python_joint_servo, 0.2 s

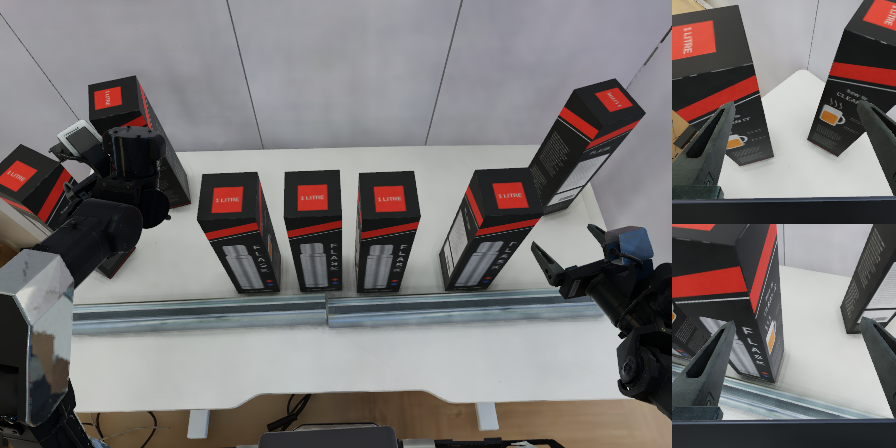R joints -23 83 -25 -35 37 -14, 328 -365 264, 92 25 -29, 27 -96 0, 96. L joints -12 113 -84 7 52 -31, 468 367 303, 64 68 -37, 72 -69 0, 96. Camera 21 -11 891, 49 0 -87, -3 -100 -1
right.servo_j([-0.396, 1.453, -0.440, -0.603, 0.641, -0.241])
right.gripper.move(0.096)
left.servo_j([-0.204, 1.979, -1.459, 0.123, 0.908, -0.532])
left.gripper.move(0.096)

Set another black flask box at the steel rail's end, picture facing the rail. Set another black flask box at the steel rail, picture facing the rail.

right.servo_j([-0.507, 1.563, -0.558, -0.537, 0.755, -0.316])
right.gripper.move(0.097)
left.servo_j([-0.200, 2.002, -1.565, 0.174, 0.831, -0.483])
left.gripper.move(0.097)
